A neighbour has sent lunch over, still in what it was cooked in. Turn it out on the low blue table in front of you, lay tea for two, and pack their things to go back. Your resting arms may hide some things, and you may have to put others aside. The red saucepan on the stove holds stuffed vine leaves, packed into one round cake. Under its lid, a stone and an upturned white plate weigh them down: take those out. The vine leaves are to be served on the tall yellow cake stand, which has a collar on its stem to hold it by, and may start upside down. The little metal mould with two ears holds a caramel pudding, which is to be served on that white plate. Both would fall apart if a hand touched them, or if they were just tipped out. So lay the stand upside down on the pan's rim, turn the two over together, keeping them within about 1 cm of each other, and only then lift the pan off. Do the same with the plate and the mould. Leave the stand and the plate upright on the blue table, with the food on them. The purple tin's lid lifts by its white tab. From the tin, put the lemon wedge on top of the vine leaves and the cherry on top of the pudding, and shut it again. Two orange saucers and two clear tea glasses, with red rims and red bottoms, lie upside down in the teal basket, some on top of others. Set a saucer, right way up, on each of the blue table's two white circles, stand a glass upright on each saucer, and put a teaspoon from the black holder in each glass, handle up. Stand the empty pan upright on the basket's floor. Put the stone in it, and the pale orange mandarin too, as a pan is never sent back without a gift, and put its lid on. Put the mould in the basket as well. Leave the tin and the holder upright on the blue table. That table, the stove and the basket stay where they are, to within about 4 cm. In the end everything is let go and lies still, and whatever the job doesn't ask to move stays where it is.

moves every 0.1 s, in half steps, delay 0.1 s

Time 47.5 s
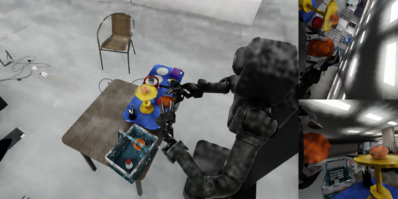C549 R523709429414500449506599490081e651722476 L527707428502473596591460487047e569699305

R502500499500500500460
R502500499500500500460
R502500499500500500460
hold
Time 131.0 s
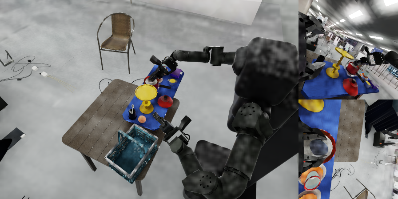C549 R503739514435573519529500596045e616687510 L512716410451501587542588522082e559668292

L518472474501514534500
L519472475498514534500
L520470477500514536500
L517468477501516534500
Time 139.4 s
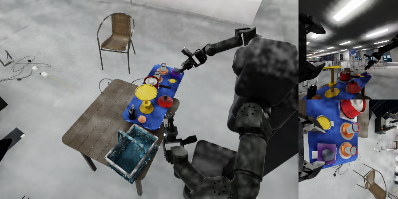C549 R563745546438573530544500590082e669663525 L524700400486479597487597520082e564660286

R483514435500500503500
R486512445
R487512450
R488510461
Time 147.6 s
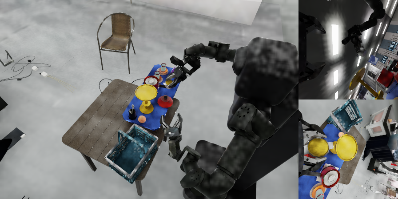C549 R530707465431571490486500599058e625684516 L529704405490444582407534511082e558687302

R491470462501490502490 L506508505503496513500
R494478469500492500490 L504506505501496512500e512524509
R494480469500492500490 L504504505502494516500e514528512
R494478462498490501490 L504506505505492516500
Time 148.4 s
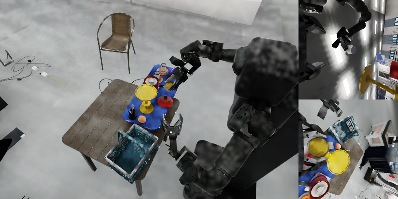C549 R528696448433571479471501596058e611679512 L531705407497438578400507502082e560697310

R499474436501482502490 L503490523504494515500e518528517
R503482442500482500490 L498486524502496506500
R504486449500484500490 L500482530
R504490459500488500490 L501480527
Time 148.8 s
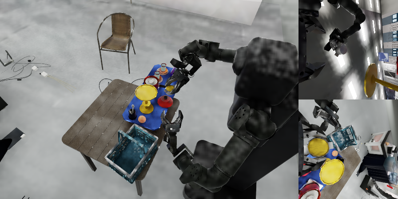C549 R528691436436571471459500591058e603676507 L532702412500437577400498499082e562701313

R505492461500488500490 L500482520e508508501
R504494469500490500490 L500490510e516510498
R504494472500492500490 L500496503
R503496478499494498490 L501502502
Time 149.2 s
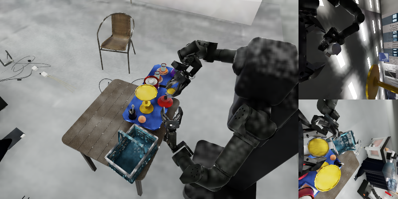C549 R529690429438571466452500588058e599675504 L532700415501436577400497498082e563702314

R503496478497494500490 L501500502
R501496482498494501490
R501496482500494500490e492486499
R502496486e494484502 Le515510496
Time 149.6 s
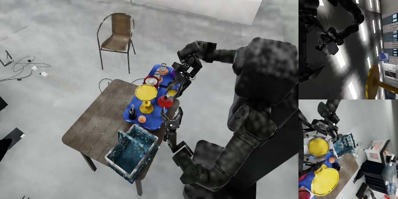C549 R530689425440571463448501585058e598674503 L532700415501436577400497499082e563702314

R500496490500496500490 Le518510497
R502498489
R499498488500496500490
R498498491
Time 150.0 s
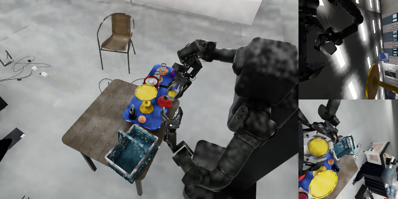C549 R530688423441571461446501584058e597673503 L532700415501436577400497498082e565703313

hold
hold
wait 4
L501496504
L502492509
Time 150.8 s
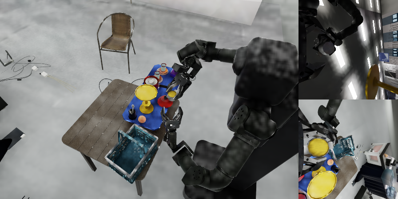C549 R530688422441571461445501584058e596672502 L532700416501436577400497499082e565703314

L499482521500500497500
L497474530
L500466536
L498464540
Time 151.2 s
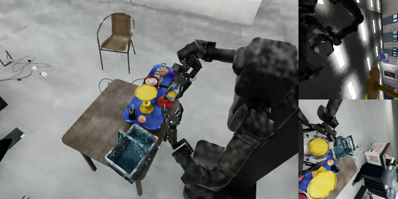C549 R530688422441571461445501584058e596672502 L532696421500437577400499499082e564703315

L498468534
L498474524e498506511
L498486514e502506506
L498492507
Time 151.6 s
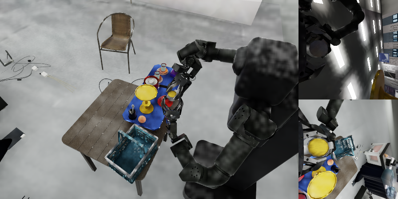C549 R530688422441571461445501584058e596672502 L532691427501436577400498499082e563703317

L498498504500498500460
L498498501500498500460
L497500500502498499460
L500500500500500500460
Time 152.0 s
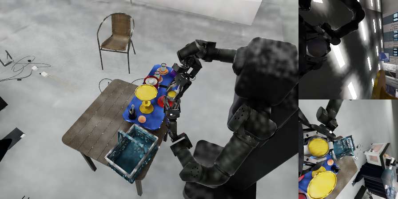C549 R530688422442571461445501584058e596672502 L532691427500436577400498498052e563704317

L500500500500500500460
L500500500500500500460
L500500500500500500460
hold
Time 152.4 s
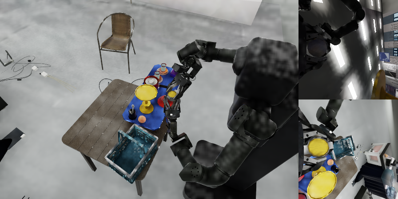C549 R530688422442571461445501584058e596672502 L532691427499436577400499498052e563704317

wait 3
R500500500500502500530
R500500500500502500530
R503500500500500500526
R504502499500498500509
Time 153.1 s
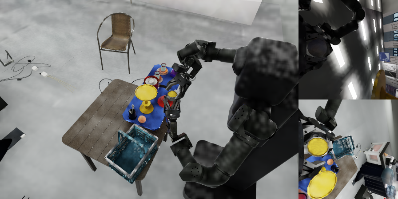C549 R530688422441571462446501584081e596672502 L532691427499436577400499498052e563704317

R503502500
hold
R503504500
R503504500
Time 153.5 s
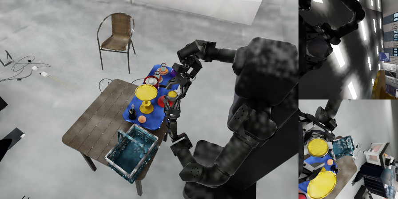C549 R530688422441571461446501584086e596672503 L532691427500436577400499498052e563704317

R501504502
hold
R508496504
R513492507
R519478518
R527468525
R528466539
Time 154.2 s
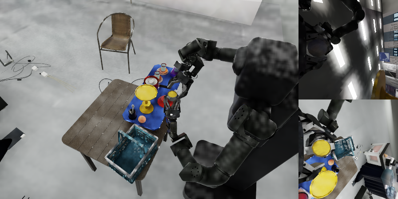C549 R533685424442571461445501584086e598671505 L532691427500436577400499498052e563704317

R528470549
R519484561501506502480
R513496566501510502480
R507510568500510500485e551498537
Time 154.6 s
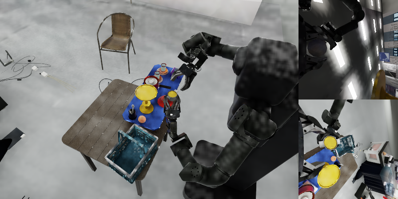C549 R537680436439570463449500586070e605668512 L532691427500436577400499498052e563704317

R502516569500508500500e551500534
R495524572501512502500
R493530566500514500500
R489538561500516500500
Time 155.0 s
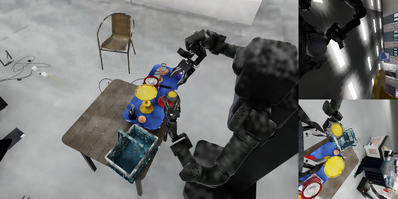C549 R536683447436570467455500589067e613669517 L532691427500436577400499498052e563704317

R485542559500516500500
R484544555500516500500
R481546555500518500500e536518510
R480548553498520501500e534516509
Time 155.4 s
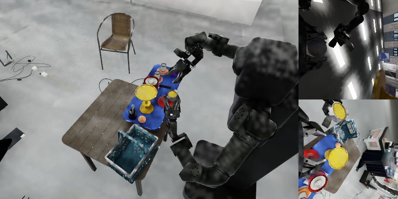C549 R531691460431568476467499594067e621674519 L532691427500436577400499498052e563704317

R481550555500518500500
R483550553499518498500
R482546556499520498500
R482548556500518500500
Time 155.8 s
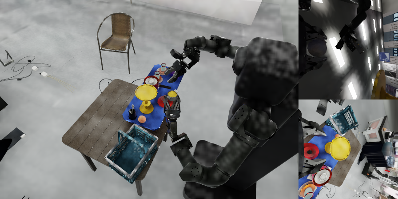C549 R527700471427567486480499598067e626678520 L532691427500436577400499498052e563704317

R481548555500518500500
R484550555497518500500
R484550555498518501500
R485552557500520500500
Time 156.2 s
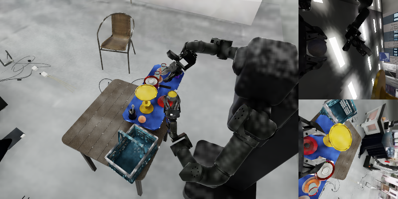C549 R522708482424565495493499600067e630681519 L532691427500436577400499498052e563704317

R487552553499520498500
R488552554499518498500
R487552553500518500500
R489550551500518500500
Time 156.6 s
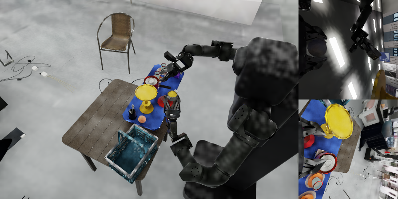C549 R518715492424564505506499600067e632684519 L532691427500436577400499498052e563704317

R490550546497516500500
R489544538497514500500
R493538533499512498500
R494532525499510498500
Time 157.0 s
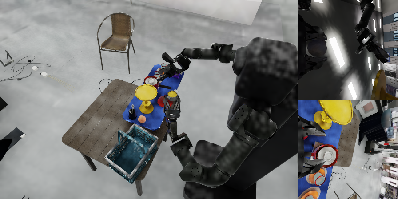C549 R515723502424563513517500599067e633687517 L532691427500436577400499498052e563704317

R495528524500508500500
R496524518500506500500
R498522517499506498500
R497520512
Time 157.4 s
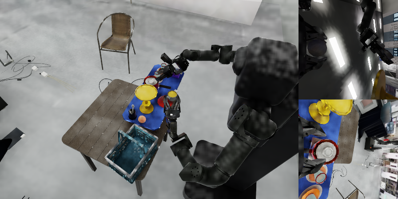C549 R514727506424563518523500597067e633689516 L532691427500436577400499498052e563704317

R498518511499504498500
R502514506
R502512506500504500500
R499514508
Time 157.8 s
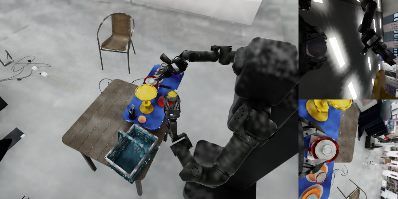C549 R513729509425563519526501597067e633689516 L532691427500436577400499498052e563704317

R500514507
R500514507500504497500
R499514508e496512491
R500510503
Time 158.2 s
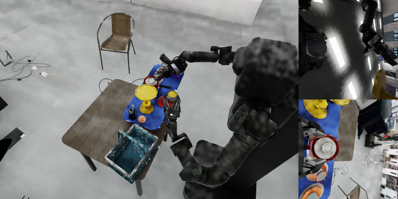C549 R512731511425563522528500596067e633690515 L532691427500436577400499498052e563704317

R503506500
R502504499
R502504499
R503504498
R503504498
R503504500
R503504500
R503504500
R503504500
R503504500
R503504500
hold
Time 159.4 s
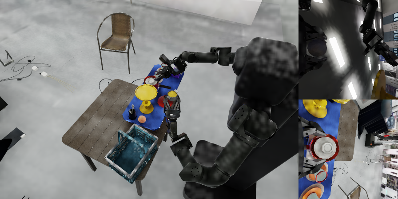C549 R512732511425563522528500596067e632691514 L532691427500436577400499498052e563704317

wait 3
R497504502
R492508503
R482516503
R472520503
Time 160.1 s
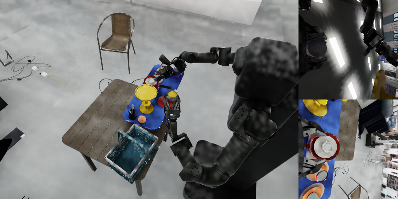C549 R512734512426563522528500596067e632691514 L532691427500436577400499498052e563704317

R472520503
R477516503
R478514501
R481512502
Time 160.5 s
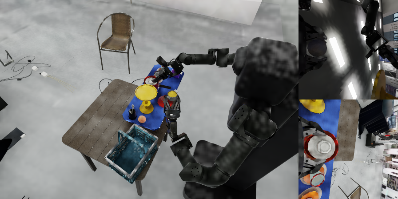C549 R507738513426563522528500596067e628692512 L532691427500436577400499498052e563704317

R483510501
R484508499
R488504497
R489504498
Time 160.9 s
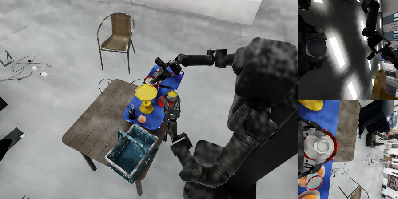C549 R505741514426564522528500596067e625693511 L532691427500436577400499498052e563704317

R486504501
R486504498
R489502496
R490502497
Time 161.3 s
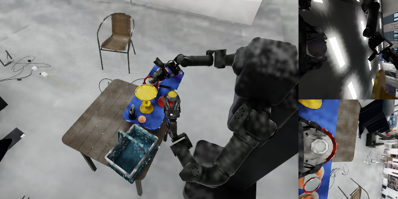C549 R503742515426563522528500596067e624693510 L532691427500436577400499498052e563704317

R493500498498500501460
R495496496498500501460
R496496495498500501460
R498496497498500501460
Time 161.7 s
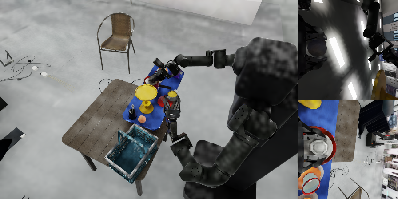C549 R502743515426563522528500596044e623693510 L532691427500436577400499498052e563704317

R498496497500500500460
R498496497500500500460
R496496495
R496496495
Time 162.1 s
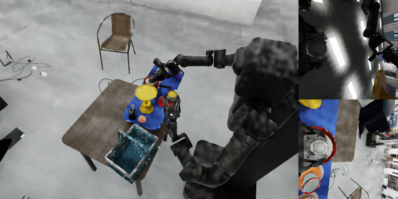C549 R502742515426564522529500596044e623693510 L532691427500436577400499498052e563704317

R496496495
R496496495
R496496495
R498498497
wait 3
R499494498
R499488498
